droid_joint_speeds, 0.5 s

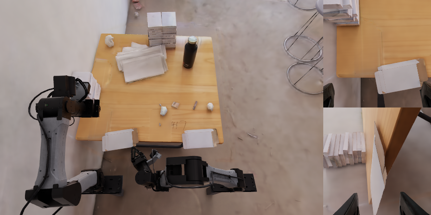R joints 88 139 58 64 59 101, 157 154 15, 87 47 -15, -10 -13 -99, 42. L joints 3 71 86 -78 2 4, 263 319 280, 45 0 -89, -3 -100 -1, 89. Camera -110 16 986, 47 0 -88, -1 -100 -1

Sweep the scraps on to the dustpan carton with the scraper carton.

[0.03, 0.36, 0.35, 0.25, 0.11, -0.21, 0.58, 0.00, 0.00, 0.00, 0.00, 0.00, 0.00, 0.10]
